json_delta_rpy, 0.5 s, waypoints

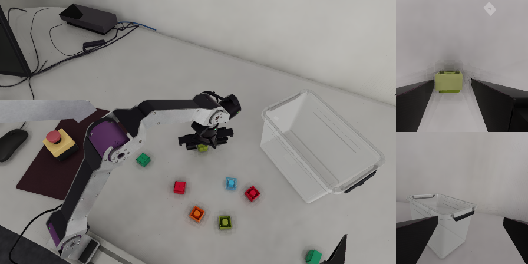R 239 -294 222, 100 1 -1, 1 -99 12, 89. L 416 127 24, 14 10 -98, 60 -80 1, 54. Camera 34 -34 729, 50 24 -83, 44 -90 0

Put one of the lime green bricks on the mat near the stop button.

{"left": {"position": {"x": -0.9, "y": 2.3, "z": 7.0}, "rotation": {"roll": 0.5, "pitch": 0.0, "yaw": 0.0}, "grip": 0.00}}
